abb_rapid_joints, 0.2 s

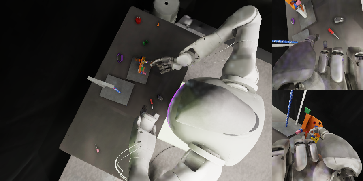R joints 47 -79 1 126 49 -10 20, 371 -166 163, 77 61 20, 2 -34 94, 17, tips -49 -74 197, -47 -98 196, -29 -70 100, -9 -76 95, 8 -85 85. L joints 129 -42 -63 130 61 -44 -20, 281 101 129, 8 -78 -63, -40 55 -73, 22, tips -45 81 193, -42 110 192, -23 78 97, -4 79 90, 17 85 83. Camera 347 107 1089, 4 -9 -100, -90 -44 0
T_ROB_R: MoveAbsJ [46.7,-79.3,1.3,125.9,48.9,-10.4,20.0], vmax, fine, tool0;
T_ROB_R: g_MoveTo 17.2;
T_ROB_R: Set_thumb [-49.4,-74.2,197.0];
T_ROB_R: Set_index [-47.1,-97.8,196.4];
T_ROB_R: Set_middle [-29.2,-70.3,100.1];
T_ROB_R: Set_ring [-9.1,-75.6,95.2];
T_ROB_R: Set_little [8.5,-85.0,84.8];
T_ROB_L: MoveAbsJ [129.2,-42.1,-63.1,129.6,60.9,-44.1,-19.5], vmax, fine, tool0;
T_ROB_L: g_MoveTo 21.8;
T_ROB_L: Set_thumb [-44.8,81.2,192.9];
T_ROB_L: Set_index [-42.4,109.6,192.2];
T_ROB_L: Set_middle [-23.4,77.7,97.2];
T_ROB_L: Set_ring [-3.7,78.7,90.5];
T_ROB_L: Set_little [16.5,85.3,83.2];

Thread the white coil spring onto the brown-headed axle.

T_ROB_R: MoveAbsJ [47.0,-78.6,1.6,125.5,49.8,-10.7,20.1], vmax, fine, tool0;
T_ROB_R: g_MoveTo 0.0;
T_ROB_L: g_MoveTo 24.5;
T_ROB_L: Set_thumb [-44.6,81.8,192.6];
T_ROB_L: Set_index [-42.2,109.0,192.0];
T_ROB_L: Set_middle [-23.5,77.7,97.1];
